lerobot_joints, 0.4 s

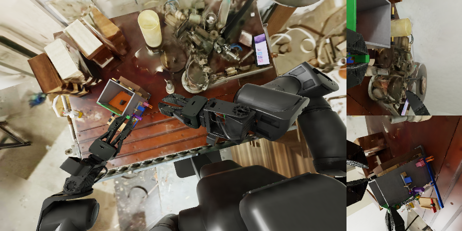R joints -62 -22 60 -132 54 -21 75, 350 167 291, 47 67 -58, -53 73 42, 20. L joints -62 130 -93 -136 71 -18 -31, 325 316 248, 67 -65 -35, -69 -72 0, 13. Camera 288 136 700, 1 1 -100, -25 -97 -1
{"right_j1.pos": -62.4, "right_j2.pos": -22.1, "right_j3.pos": 59.9, "right_j4.pos": -131.6, "right_j5.pos": 54.3, "right_j6.pos": -21.2, "right_j7.pos": 75.3, "right_grip.pos": 21, "left_j1.pos": -62.1, "left_j2.pos": 130.1, "left_j3.pos": -93.2, "left_j4.pos": -135.7, "left_j5.pos": 71.2, "left_j6.pos": -17.7, "left_j7.pos": -30.8, "left_grip.pos": 13}

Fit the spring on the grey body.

{"right_j1.pos": -62.4, "right_j2.pos": -22.1, "right_j3.pos": 59.9, "right_j4.pos": -131.6, "right_j5.pos": 54.3, "right_j6.pos": -21.2, "right_j7.pos": 75.3, "right_grip.pos": 22, "left_j1.pos": -62.0, "left_j2.pos": 130.2, "left_j3.pos": -93.4, "left_j4.pos": -136.0, "left_j5.pos": 71.1, "left_j6.pos": -17.8, "left_j7.pos": -30.0, "left_grip.pos": 29}
